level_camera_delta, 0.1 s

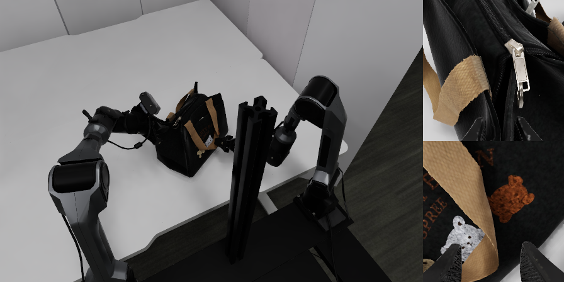R 36 858 664, -72 45 53, 67 65 36, 38. L -153 762 653, 57 66 48, 55 13 -83, 17. Camera 937, 0 79 61, 100 0 0

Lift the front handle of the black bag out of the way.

R489501509501500501501 L500500500500500500483
